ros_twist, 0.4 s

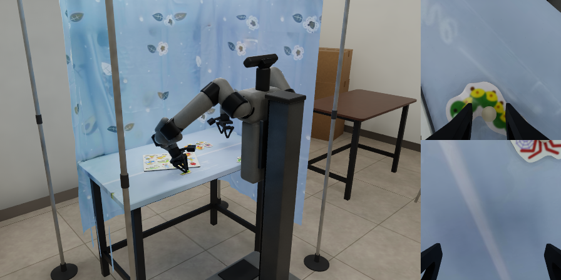R 514 -269 81, 0 0 -100, 94 -33 0, 88. L 362 140 16, -36 -34 -87, -67 74 -1, 28. Camera -1060 1173 820, 72 -61 -34, -65 -76 0

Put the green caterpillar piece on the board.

right_twist: {linear: {x: 0.000, y: 0.000, z: 0.000}, angular: {x: 0.00, y: 0.00, z: 0.00}}
right_gripper: {position: 0.090}
left_twist: {linear: {x: 0.000, y: -0.015, z: 0.060}, angular: {x: -0.01, y: -0.01, z: 0.00}}
left_gripper: {position: 0.029}
